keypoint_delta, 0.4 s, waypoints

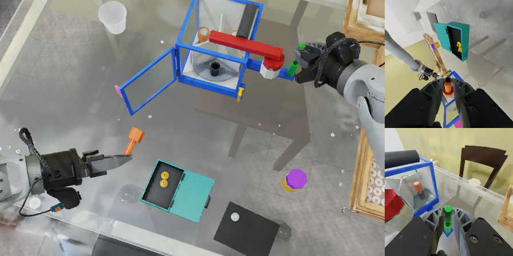R 244 718 441, -39 53 75, 89 0 46, 14. L -138 735 200, 91 32 28, -40 83 38, 14. Camera 834, 0 94 34, 100 0 0

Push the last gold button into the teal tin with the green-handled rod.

R500500500512500507487500494 L517480499495524471487546491
